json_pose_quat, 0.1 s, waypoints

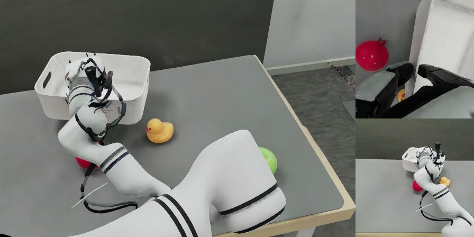R 519 205 123, 22 -3 -97, 97 -13 22, 2, tips 19 57 153, 17 83 159, 3 66 88, -17 69 82, -37 70 77. Camera -287 144 861, 69 -15 -71, -21 -98 0
{"arm": {"position": [0.519, 0.205, 0.123], "rotation": [0.085, 0.748, 0.654, 0.073], "gripper": 0.002, "thumb": [0.019, 0.057, 0.153], "index": [0.017, 0.083, 0.159], "middle": [0.003, 0.066, 0.088], "ring": [-0.017, 0.069, 0.082], "little": [-0.037, 0.070, 0.077]}}

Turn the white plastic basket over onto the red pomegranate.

{"arm": {"position": [0.516, 0.205, 0.133], "rotation": [0.070, 0.757, 0.646, 0.072], "gripper": 0.000, "thumb": [0.019, 0.056, 0.153], "index": [0.017, 0.084, 0.159]}}
